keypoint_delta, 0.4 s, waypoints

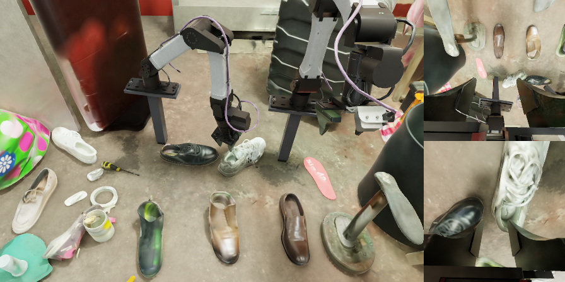R 62 902 796, 23 94 25, 79 -3 -61, 51. L 324 517 505, 1 92 -40, -100 0 -1, 86. Camera 1019, 0 74 67, 100 0 0

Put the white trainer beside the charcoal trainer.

R505545497506502493499500498 L500500500496500500505500500
